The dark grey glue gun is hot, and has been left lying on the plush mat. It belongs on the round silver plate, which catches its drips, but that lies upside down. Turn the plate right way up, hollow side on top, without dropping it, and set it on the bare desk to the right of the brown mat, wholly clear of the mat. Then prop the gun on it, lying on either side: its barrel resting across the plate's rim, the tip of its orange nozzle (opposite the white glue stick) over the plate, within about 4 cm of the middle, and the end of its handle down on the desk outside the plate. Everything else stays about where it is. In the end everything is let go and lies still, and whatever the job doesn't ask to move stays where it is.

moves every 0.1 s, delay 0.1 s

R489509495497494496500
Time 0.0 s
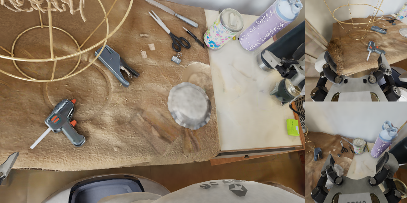C565 R623619339469525592595501532126e647638211 L459644272518524595598498481126e485601144

R478518490494488491500
R474524488493486490500
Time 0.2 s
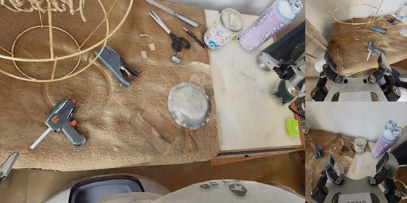C565 R620622338465529589593499537126e648637211 L459644272518524595598498481126e485601144

R474524488493486490500
R474524487492486490500
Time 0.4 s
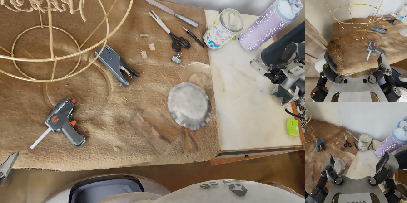C565 R615626335458536583588494547126e652635212 L459644272518524595598498481126e485601144

R474523488492486489500
R475522488493486489500
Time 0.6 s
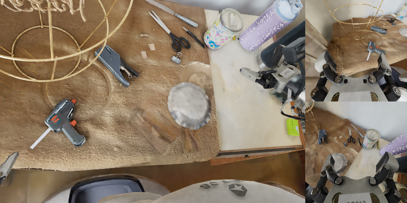C565 R608633332452546575581490558126e656632215 L459644272518524595598498481126e485601144

R474522488493485490500
R474522488493485490500
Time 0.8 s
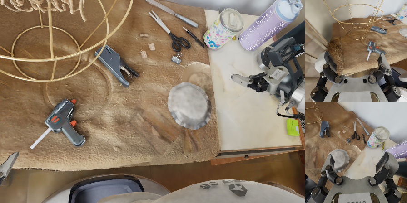C565 R604636330449552569575488565126e658631217 L459644272518524595598498481126e485601144

R474522488493486490500
R474522488493486490500
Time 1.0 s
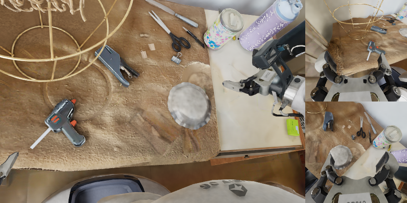C565 R599641327446559560567487573126e661628221 L459644272518524595598498481126e485601144

R474522488493485490500
R474522489493485490500
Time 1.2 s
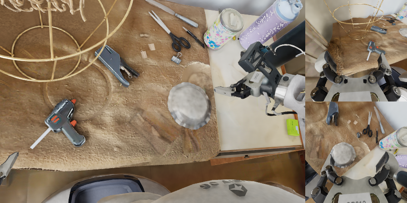C565 R592647324445568549556487582126e662627228 L459644272518524595598498481126e485601144

R474521489493486489500
R474521488493486490500
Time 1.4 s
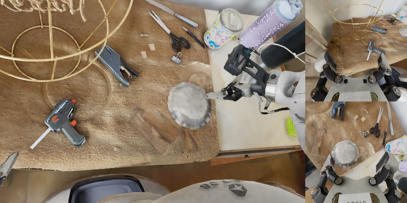C565 R589651322445573541549488586126e661626233 L459644272518524595598498481126e485601144

R472520488493485491500e493492534
R475519490494487491500e494490533
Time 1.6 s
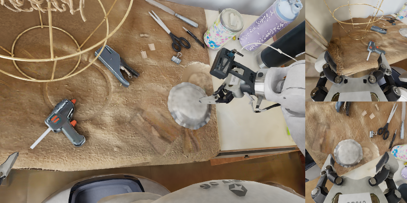C565 R582656318447580529536491593126e660625241 L459644272518524595598498481126e485601144

R482516492495489491500
R484513493496491493500
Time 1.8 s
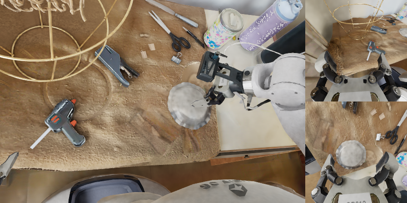C565 R579659317450583523530492595126e659624245 L459644272518524595598498481126e485601144

R489507497498495497500e499491516
R492505497498496498500e504486515
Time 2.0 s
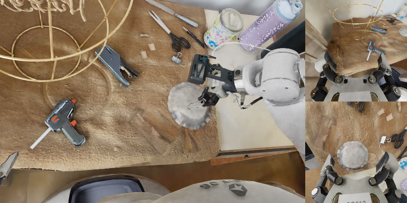C565 R576662315452586518524493597126e657624249 L459644272518524595598498481126e485601144

R495507497498495496500
R493507497498495496500
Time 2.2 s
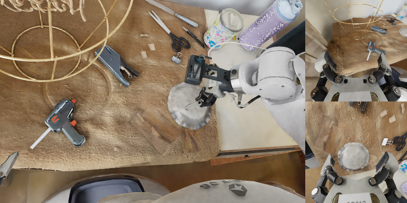C565 R575663315453587515520494598126e657621252 L459644272518524595598498481126e485601144

R493505497498496497500e499491513
R494504498498497498500e502487513
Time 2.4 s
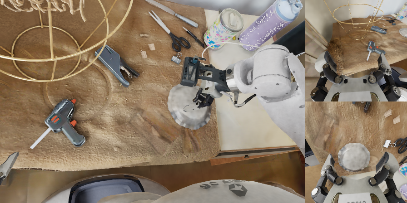C565 R573664314454588513518495598126e656621254 L459644272518524595598498481126e485601144

R497505499499497497500
R495505498499497498500
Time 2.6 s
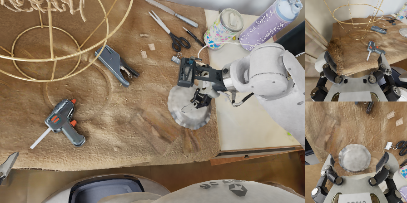C565 R572665314456589510515496599126e656619256 L459644272518524595598498481126e485601144

R494504497498497498500e499491511
R497503499e502490509
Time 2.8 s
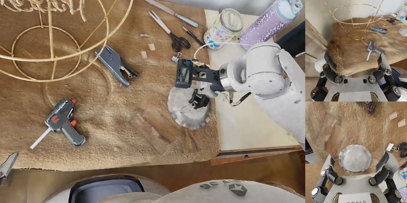C565 R571666312456590508513498599126e656618258 L459644272518524595598498481126e485601144

R501501502
hold
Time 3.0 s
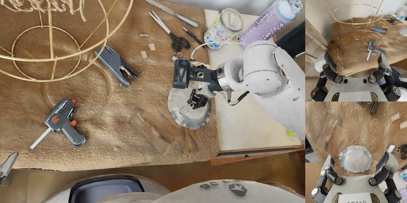C565 R571666313457590507513498599126e656616259 L459644272518524595598498481126e485601144

hold
hold
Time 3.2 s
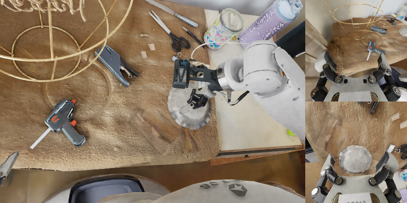C565 R571666313457590507513498599126e656616259 L459644272518524595598498481126e485601144

R497506503500501500476
R494512506500501500476
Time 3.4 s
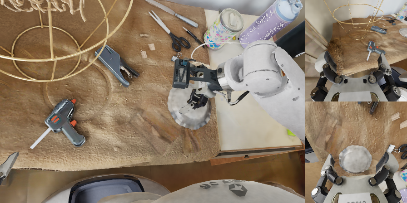C565 R571667313457590508513498599123e656616259 L459644272518524595598498481126e485601144

R492515507500500500460
R493516507500500500472e495498507
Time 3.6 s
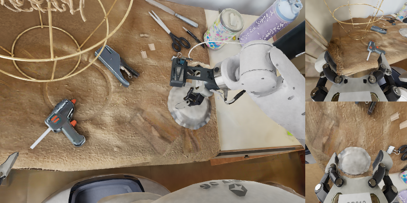C565 R570669315457590508514497599100e654617260 L459644272518524595598498481126e485601144

R493517506500501500461e496497507
R495516507500501499474
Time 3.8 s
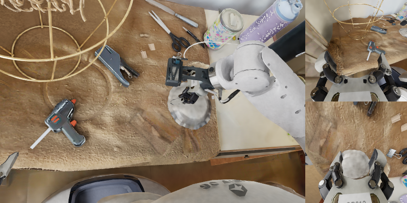C565 R568672316457590508514497599076e653617261 L459644272518524595598498481126e485601144

R496517504500500500485
R498519502
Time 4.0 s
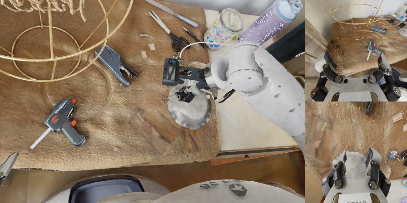C565 R567676318457590509515497599058e652618262 L459644272518524595598498481126e485601144

R508513496
R515505491
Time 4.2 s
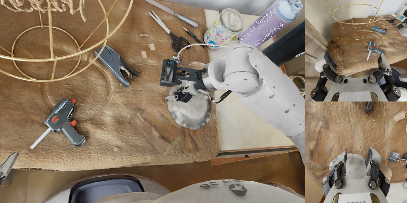C565 R567679318457590509514497599056e652618262 L459644272518524595598498481126e485601144

R523500490
R528499488
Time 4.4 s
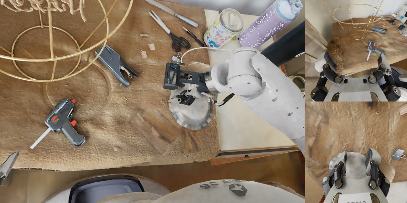C565 R571679316457590509514497599056e655617259 L459644272518524595598498481126e485601144

R533499487
R534500486
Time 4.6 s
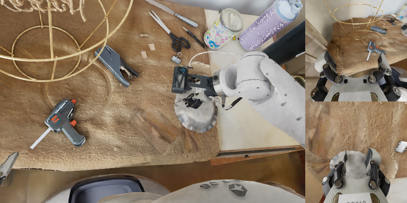C565 R577679314457590509514497599056e660615256 L459644272518524595598498481126e485601144

R523501490
R523500489
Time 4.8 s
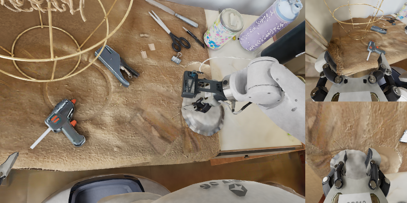C565 R584678312457590509515497599056e665612252 L459644272518524595598498481126e485601144

R526500487
R524501490
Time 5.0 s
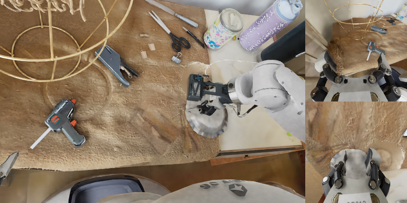C565 R587678310456590509514497599056e667610250 L459644272518524595598498481126e485601144

R519501491
R517500492
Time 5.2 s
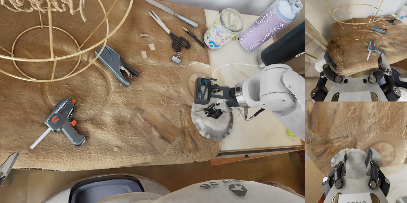C565 R591678308457590509515497599056e670607247 L459644272518524595598498481126e485601144

R517501493
R513501494
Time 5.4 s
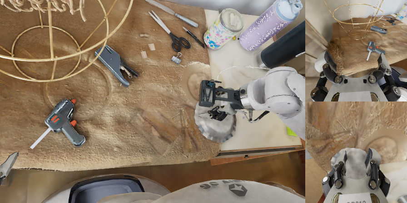C565 R595678306457590509515497599056e672604245 L459644272518524595598498481126e485601144

R511501495
R509501495
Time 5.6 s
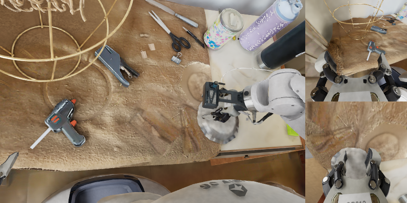C565 R597677306457590509515497599056e674603244 L459644272518524595598498481126e485601144

R506501496
R506501497
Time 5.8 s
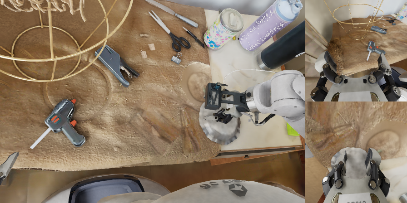C565 R598677305457590509515497599056e674602243 L459644272518524595598498481126e485601144

R507500496
R508500496
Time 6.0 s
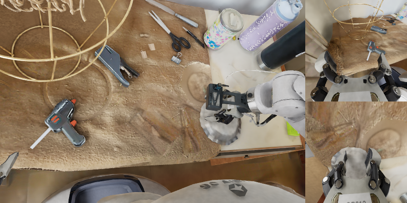C565 R599677304457590509515497599056e675601242 L459644272518524595598498481126e485601144

R506500497
R503501498
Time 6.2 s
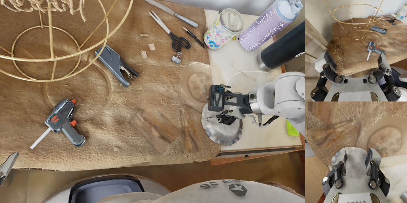C565 R600677304457590509515497599056e675600242 L459644272518524595598498481126e485601144

hold
hold
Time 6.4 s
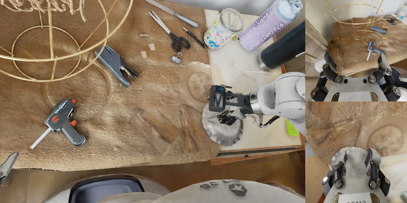C565 R601677304457590509515497599056e675600242 L459644272518524595598498481126e485601144

hold
R495505502
R489510506499501500500
R499508501
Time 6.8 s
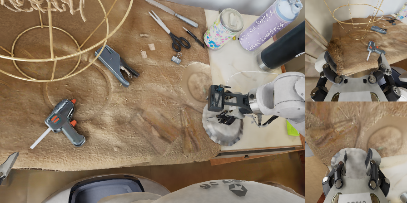C565 R599679305457590509515497599056e675602242 L459644272518524595598498481126e485601144

R512504495
R523503491
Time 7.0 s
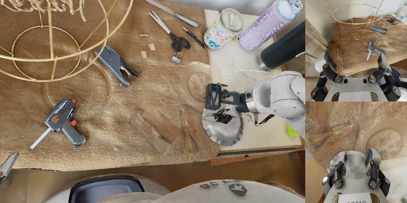C565 R599679305456589509515497599056e675602242 L459644272518524595598498481126e485601144

R526502489
R531502487
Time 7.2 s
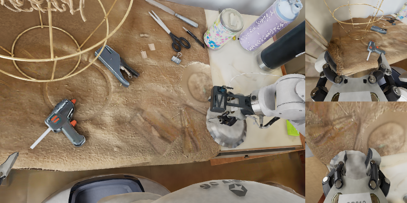C565 R603679303456589509515497599056e677598240 L459644272518524595598498481126e485601144

R534502485
R536501485
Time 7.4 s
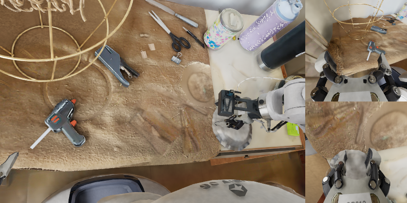C565 R609678301456589509515497599056e679593237 L459644272518524595598498481126e485601144

R535501484
R534500485
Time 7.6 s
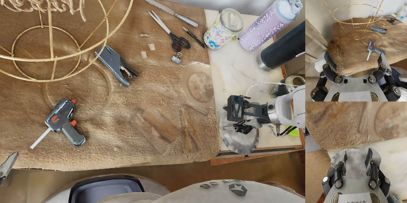C565 R616678298456589509515497599056e681587234 L459644272518524595598498481126e485601144

R534500485
R527500488
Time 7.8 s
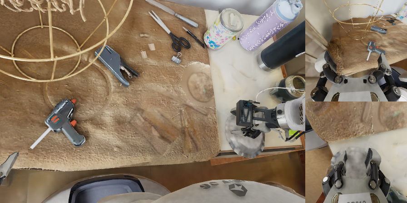C565 R624678294456589509515497599056e682581231 L459644272518524595598498481126e485601144

R520501492
R510487494508501497500
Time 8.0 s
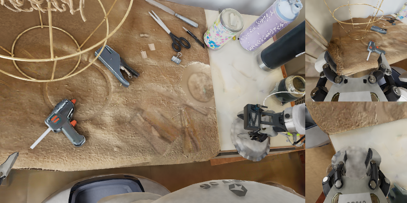C565 R627678293456590509515497599056e683577229 L459644272518524595598498481126e485601144

R506472495516502495500
R503476486518500496500
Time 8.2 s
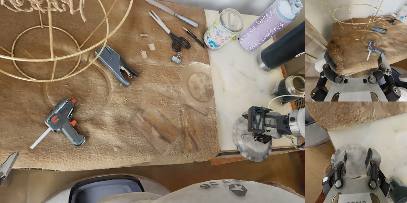C565 R630672293461590521517485597056e682567225 L459644272518524595598498481126e485601144

R506489481518500497500
R508497475517501497500
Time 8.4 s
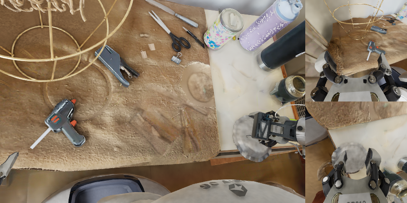C565 R631670291463588531516473595056e681560222 L459644272518524595598498481126e485601144

R509499474517502497500e490468491
R509500472516502497500e491475496
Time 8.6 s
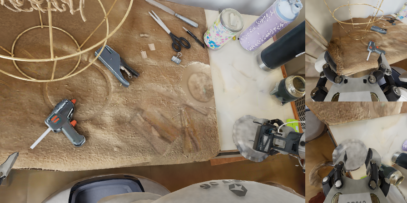C565 R633669288466583544516459590056e679553219 L459644272518524595598498481126e485601144

R510502471515502496500
R510501472516502497500
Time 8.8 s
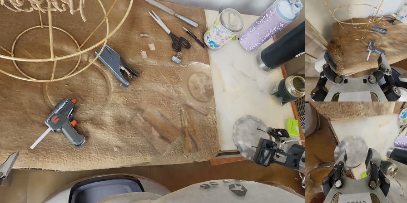C565 R636669283470576558515444581056e677548218 L459644272518524595598498481126e485601144

R510501472516502497500
R511502472516503497500
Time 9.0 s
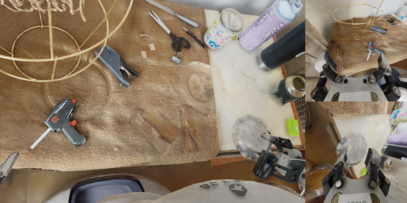C565 R638668279473568569513432572056e678548218 L459644272518524595598498481126e485601144

R510502473516503497500
R513503473516503497495
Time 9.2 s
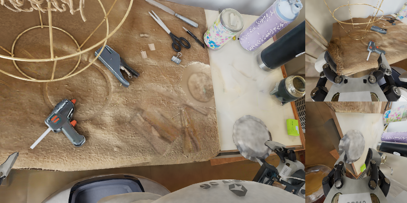C565 R639667275475561576513425565056e678551219 L459644272518524595598498481126e485601144

R513503474517503497495
R512505475516503496500
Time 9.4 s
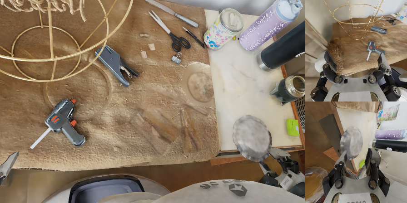C565 R641667271478551583511416554054e680556219 L459644272518524595598498481126e485601144

R512504481518503497500
R511506486521504497500e485545405
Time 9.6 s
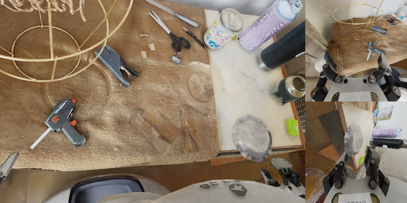C565 R643668266480543588508411545052e681562210 L459644272518524595598498481126e485601144

R509510485524504497500e467558392
R503521489524504497500e453575397
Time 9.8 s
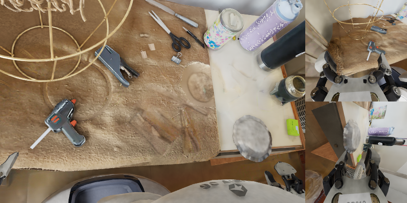C565 R647667264482533593505406535052e678567196 L459644272518524595598498481126e485601144

R498529493521504498500e442582413
R496528499517504500500e439577437
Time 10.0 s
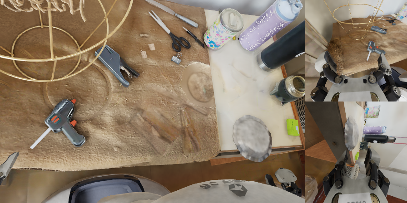C565 R647672260483517597502402518052e665583175 L459644272518524595598498481126e485601144

R500515504509504500500
R504506509506503499500
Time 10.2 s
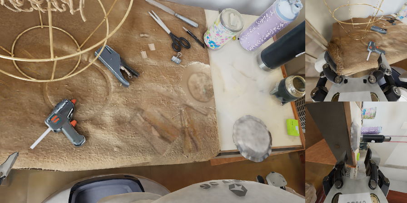C565 R646676261485511598503401512052e658592168 L459644272518524595598498481126e485601144

R501506509506501499500
R499507508506500499500e477526492
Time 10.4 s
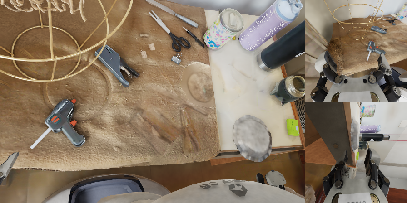C565 R646677262487508599502400508052e654596166 L459644272518524595598498481126e485601144

R501506508505501499500e477523493
R503505508504502499500
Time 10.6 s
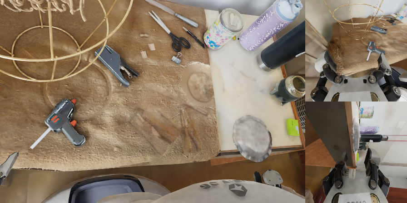C565 R646678263486504599501400504052e650601165 L459644272518524595598498481126e485601144

R502504507504501499500
R500504507504500499500
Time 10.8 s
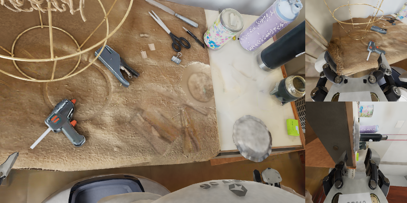C565 R646679265487502599501400502052e647605165 L459644272518524595598498481126e485601144

R502503506504501499500e479518497
R502501504e484512497
